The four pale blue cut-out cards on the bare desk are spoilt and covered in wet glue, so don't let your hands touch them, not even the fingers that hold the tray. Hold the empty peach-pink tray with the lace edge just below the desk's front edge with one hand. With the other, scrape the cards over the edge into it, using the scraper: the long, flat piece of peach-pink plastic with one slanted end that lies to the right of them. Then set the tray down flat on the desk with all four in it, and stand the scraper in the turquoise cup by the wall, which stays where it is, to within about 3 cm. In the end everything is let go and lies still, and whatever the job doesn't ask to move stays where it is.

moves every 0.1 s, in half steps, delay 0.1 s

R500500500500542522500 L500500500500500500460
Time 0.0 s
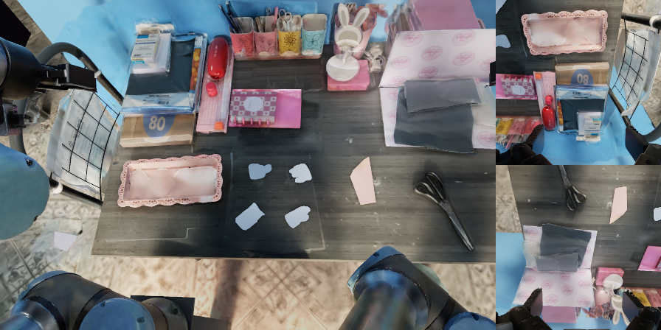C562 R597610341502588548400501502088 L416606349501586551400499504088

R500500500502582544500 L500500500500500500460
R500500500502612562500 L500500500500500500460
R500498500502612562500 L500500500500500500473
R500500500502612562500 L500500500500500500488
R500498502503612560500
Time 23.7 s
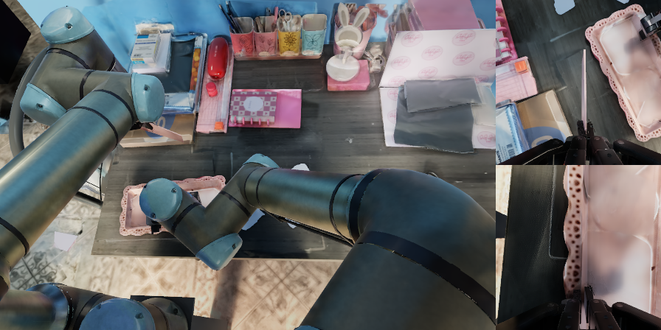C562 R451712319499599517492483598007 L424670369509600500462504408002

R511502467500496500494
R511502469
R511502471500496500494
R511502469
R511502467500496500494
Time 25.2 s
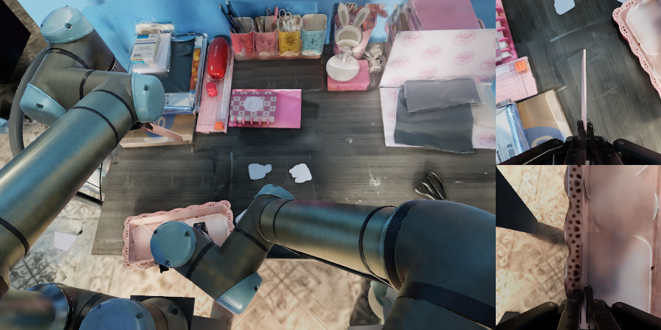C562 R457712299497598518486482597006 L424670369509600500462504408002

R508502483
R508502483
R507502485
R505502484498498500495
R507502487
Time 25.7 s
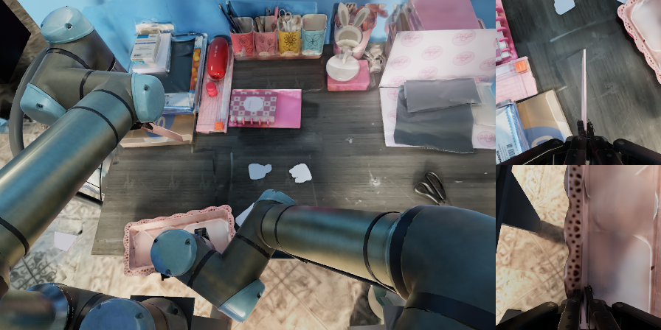C562 R458712296497598518484482597006 L424670369509600500462504408002

R505502486
R505502488
R505502488
R505502490
R505502490
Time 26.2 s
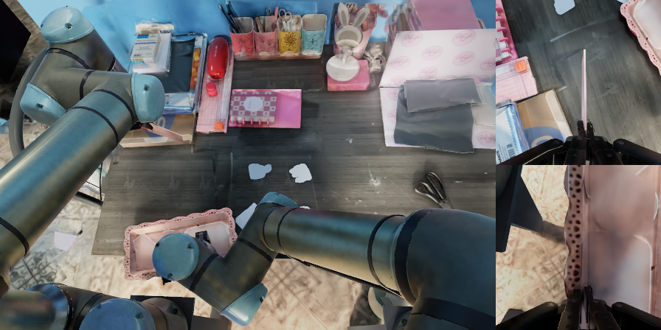C562 R458712294497598517484482597006 L424670369509600500462504408002

R503502492
R505502490500498500495
R505502492
R505502490
R503502492
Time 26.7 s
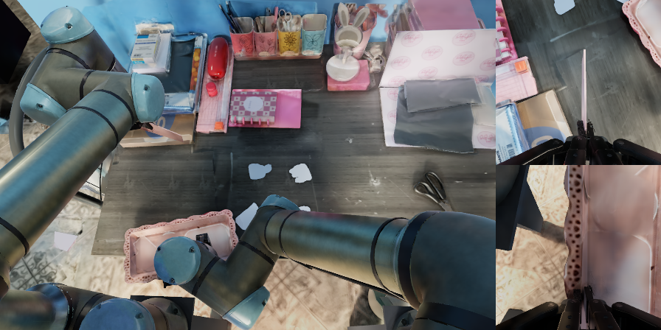C562 R459712293497598518483482597006 L424670369509600500462504408002

R505502490
R505502492
R505502492
R503502492
R505502492
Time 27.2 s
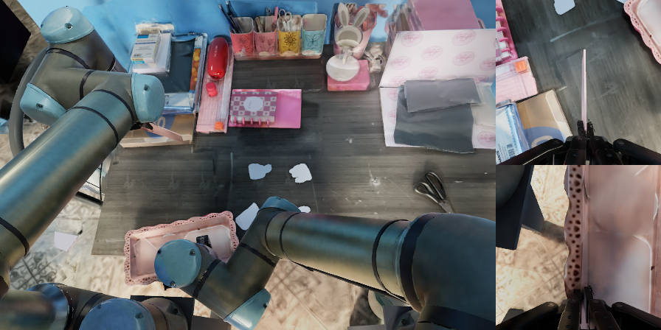C562 R459712292497598518483482597006 L424670369509600500462504408002

R505502494
R502502496
R502502498
R502502498
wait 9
R502502498498498500536
R502502498498498500536
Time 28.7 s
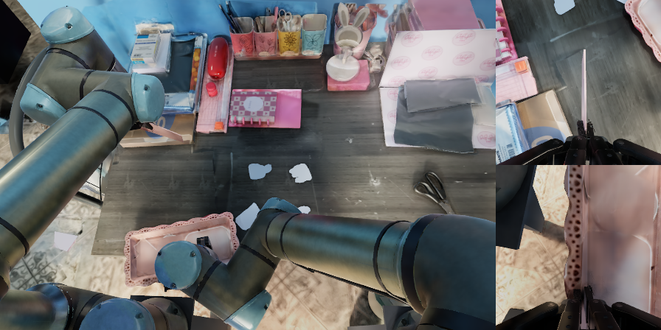C562 R459712291497598518483482597006 L424670369509600500462504408002

R502502496500498500536
R502500496500500500523
R500500498516500503511
R498500500528500507500
R498502502539498510500
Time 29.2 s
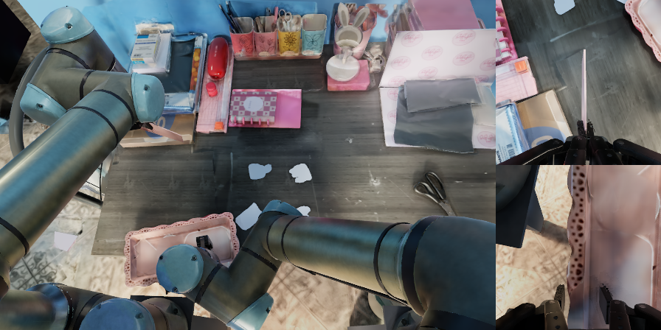C562 R460712290496597522483478596042 L424670369509600500462504408002

R500504502537498509500
R500504500539498510500
R500502502539500508500
R500502500539500508500
R500502502537498507500
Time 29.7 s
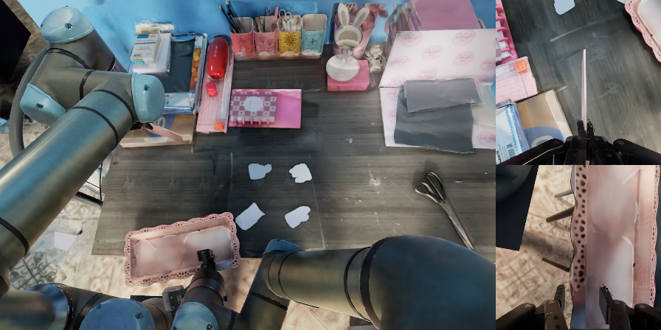C562 R459712291488585551485448584042 L424670369509600500462504408002

R500502500537498509500
R500502502537498509500
R500502500539498510500
R500502500539498508500
R500504502524500504500
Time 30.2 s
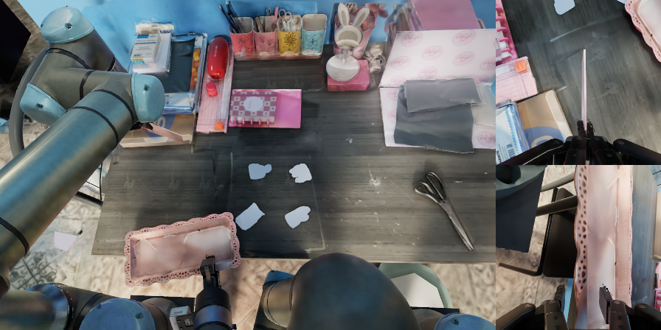C562 R459712291482567572489426566042 L424670369509600500462504408002

R498504504510500501500
R497504506
R497504506
R497504508
R497504508
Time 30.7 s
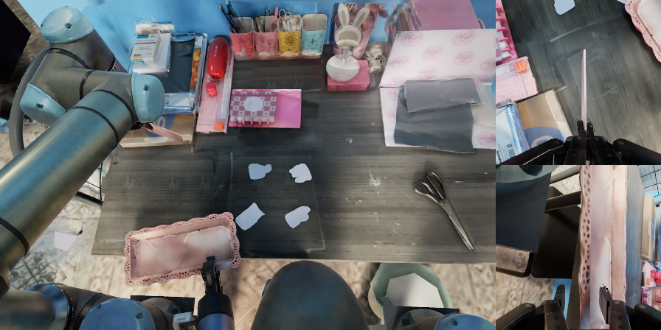C562 R459713292481558579490419558042 L424670369509600500462504408002

R497504506
R497504506
R497504506
R497504506
R497506506
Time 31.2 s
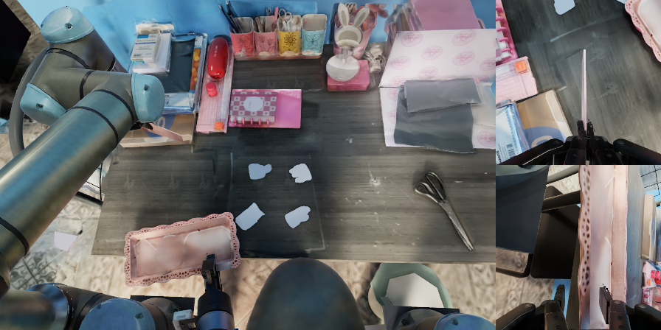C562 R459714293481558579490419558042 L424670369509600500462504408002

R497504506
R497504506
R497504506
R498504504
R498502504
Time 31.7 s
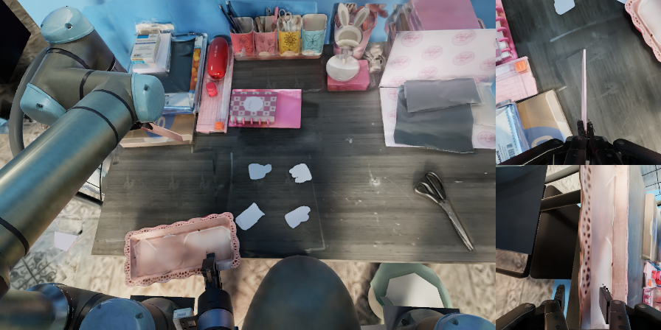C562 R459714294481558579490419558042 L424670369509600500462504408002

R500502502
R500502502
R500502500
hold
hold
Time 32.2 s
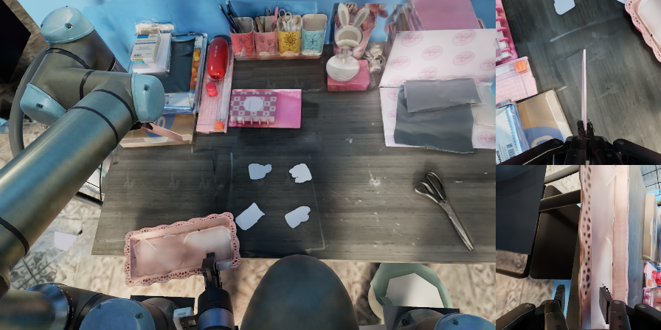C562 R459714294481558579490419558042 L424670369509600500462504408002

R500500500500500500460
R500498500500500500460
R500498500500500500460
R500496500500500500475
R500498500500500500490
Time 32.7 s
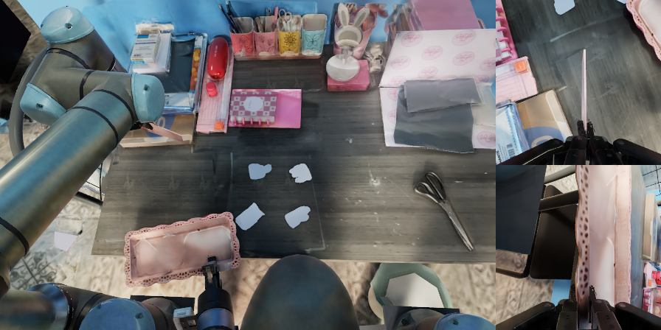C562 R459714294481558579490419558011 L424670369509600500462504408002

R500498500500500500490
R500486500500500500490
R500474500
R500474500
R506476503
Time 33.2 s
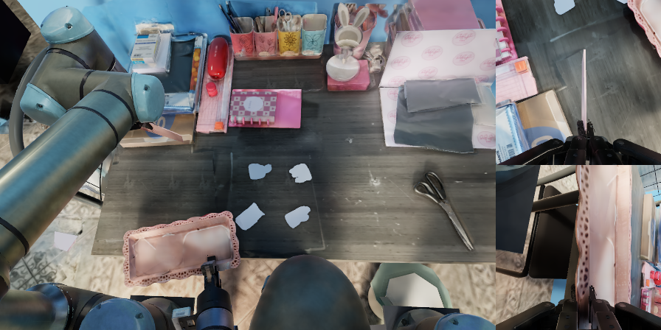C562 R459712294481559579490419558011 L424670369509600500462504408002

R512476505500502500490
R516470505500504502490
R514470505500506502490
R516468505
R516468505500504500490
